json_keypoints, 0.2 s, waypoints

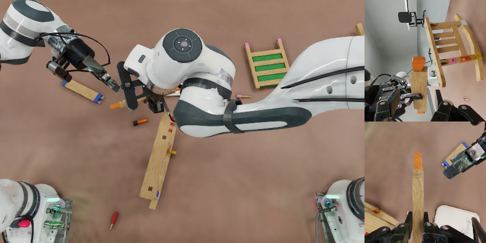R 282 124 273, 16 32 -93, 92 28 26, 17. L 317 221 277, -64 -74 -21, 23 7 -97, 54. Camera -82 7 1034, 35 2 -94, -1 -100 -2
{"right": {"points": [262.5, 85.4, 385.6, 265.0, 118.4, 268.8, 298.8, 128.7, 278.2]}, "left": {"points": [394.2, 309.5, 302.1, 325.9, 223.4, 241.5, 308.6, 218.4, 312.8]}}

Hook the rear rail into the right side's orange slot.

{"right": {"points": [262.5, 85.4, 385.6, 272.6, 120.8, 270.9, 291.1, 126.4, 276.0]}, "left": {"points": [396.2, 311.8, 303.9, 326.1, 226.8, 243.5, 308.9, 222.2, 315.3]}}
